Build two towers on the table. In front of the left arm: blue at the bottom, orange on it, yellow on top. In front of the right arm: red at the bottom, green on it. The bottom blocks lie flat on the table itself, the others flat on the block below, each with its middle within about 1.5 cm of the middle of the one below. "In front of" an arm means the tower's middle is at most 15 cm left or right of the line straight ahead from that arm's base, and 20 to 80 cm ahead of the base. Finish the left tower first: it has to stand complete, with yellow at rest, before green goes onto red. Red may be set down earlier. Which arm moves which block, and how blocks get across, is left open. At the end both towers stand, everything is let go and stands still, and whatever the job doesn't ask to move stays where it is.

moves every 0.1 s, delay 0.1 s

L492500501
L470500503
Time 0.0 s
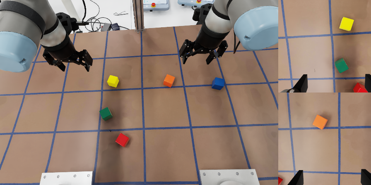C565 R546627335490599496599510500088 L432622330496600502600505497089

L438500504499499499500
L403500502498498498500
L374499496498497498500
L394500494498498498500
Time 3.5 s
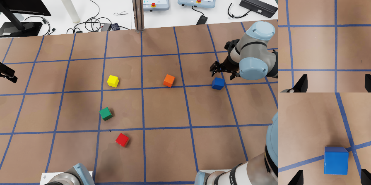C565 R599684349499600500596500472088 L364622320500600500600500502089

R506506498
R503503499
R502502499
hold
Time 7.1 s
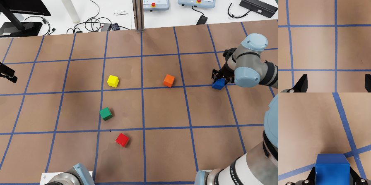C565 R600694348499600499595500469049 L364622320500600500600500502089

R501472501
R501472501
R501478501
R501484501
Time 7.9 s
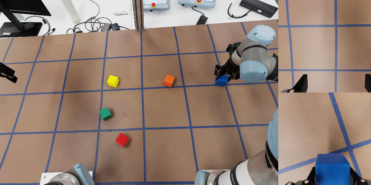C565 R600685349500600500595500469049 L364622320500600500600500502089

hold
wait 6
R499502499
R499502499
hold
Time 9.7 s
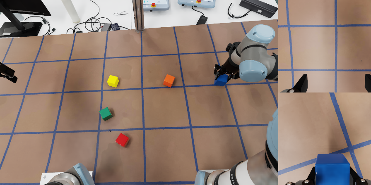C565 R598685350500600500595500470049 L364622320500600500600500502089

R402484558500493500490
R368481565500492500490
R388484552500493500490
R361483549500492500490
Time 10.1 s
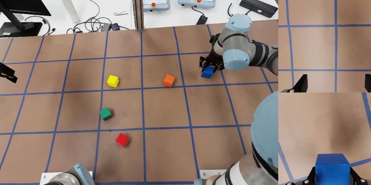C565 R574681364499600500597500475049 L364622320500600500600500502089

R395487533500494500490
R362485529500493500490
R393488519500494500490
R355485513500493500490
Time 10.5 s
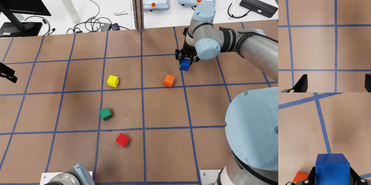C565 R545678373499600499598500481049 L364622320500600500600500502089

R386489507500494500490
R348486496500493500490
R381489494500494500490
R346487478500493500490
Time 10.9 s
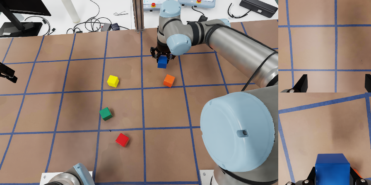C565 R514675374500600499599500486049 L364622320500600500600500502089

R381490480500494500490
R350489461500493500490
R385491467500494500490
R360490447501493500490
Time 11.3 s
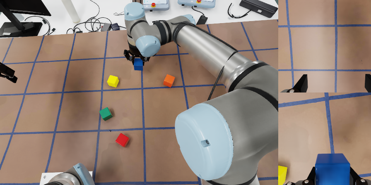C565 R481673368500600499600500491049 L364622320500600500600500502089

R394492457501495500490
R375491439501494500490
R406493451500495500490
R394493436500495500490
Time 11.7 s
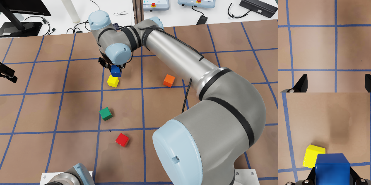C565 R453671357500600500600500496049 L364622320500600500600500502089

R394493428500494500490
R416495441500496500490
R423495442500496500490
R443496454500497500490
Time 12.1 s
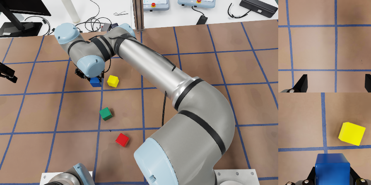C565 R430670342500600499600500500049 L364622320500600500600500502089

R461497468
R476498479
R487498489
R494499495
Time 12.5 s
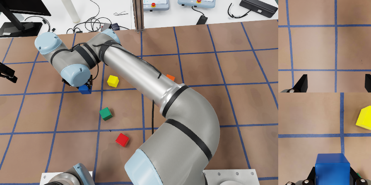C565 R421669334500600499600500502049 L364622320500600500600500502089

R497499498
hold
hold
hold
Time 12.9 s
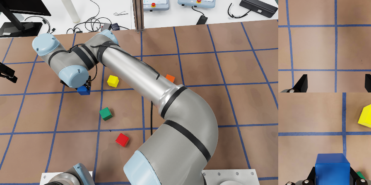C565 R420669333500600499600500502049 L364622320500600500600500502089

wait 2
R500517501
R499553502
R500589501
R502598499
R503579499
R503553499
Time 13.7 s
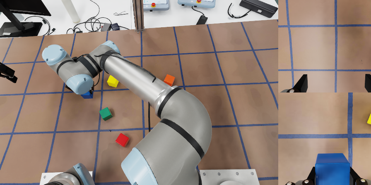C565 R420688334500600499600500502049 L364622320500600500600500502089

R503530500
R503516500
R502508500
R502504500
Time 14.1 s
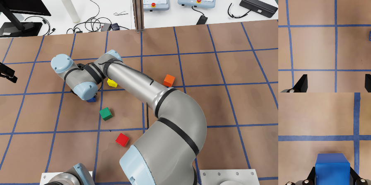C565 R420695333500600499600500502049 L364622320500600500600500502089

R502502500
hold
hold
hold
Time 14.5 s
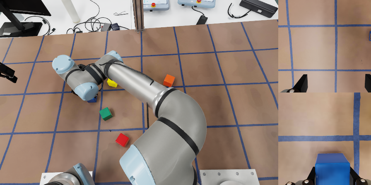C565 R421696333500600499600500502049 L364622320500600500600500502089

hold
R499498501
R499498500
R499498500
R499498501
R499498501
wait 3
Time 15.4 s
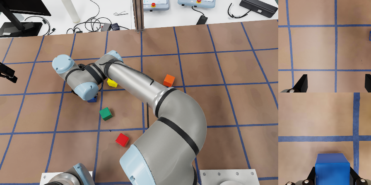C565 R420695334500600499600500502049 L364622320500600500600500502089

hold
hold
R500501499500500500540
R500500499500500500540
R500494499500500500540
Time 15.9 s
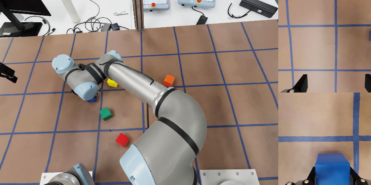C565 R420695334500600499600500502049 L364622320500600500600500502089

R500488500500500500540
R500483500500500500533
R500479500500500500518
R500476500
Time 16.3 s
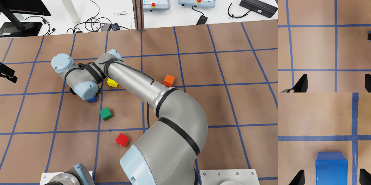C565 R421693334500600499600500502088 L364622320500600500600500502089

R500475500
R500474500
R500478500
R500484500
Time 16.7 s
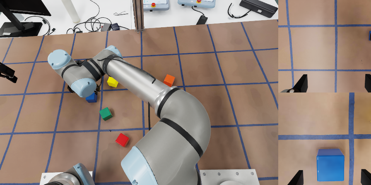C565 R421687334500600499600500502088 L364622320500600500600500502089

R499489499
R499494499
R499496499
R499498499
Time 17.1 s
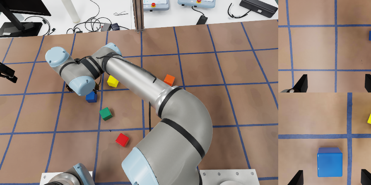C565 R421685334500600499600500502088 L364622320500600500600500502089

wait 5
R502500498
R505498492500503500500
R511497483500506500500
R519496470500510500500
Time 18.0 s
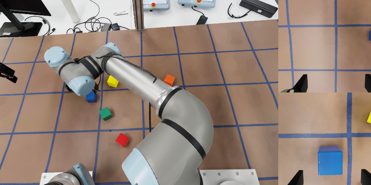C565 R421684332500600500600500501088 L364622320500600500600500502089

R528494457500514500500
R538494444500517499500
R548494432500520499500
R557496422500522499500
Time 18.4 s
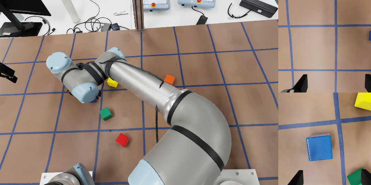C565 R428682322500600500599500489088 L364622320500600500600500502089

R565499415500523500500
R571502410500524500500
R575506408500524500500
R576509409500523500500
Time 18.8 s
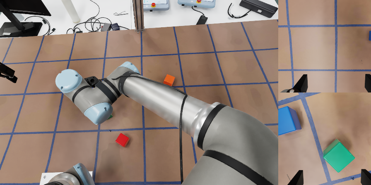C565 R443681301500600500595500470088 L364622320500600500600500502089

R574511414500521500500
R568512423500519500500
R559511436500515500500
R545510452500511500500
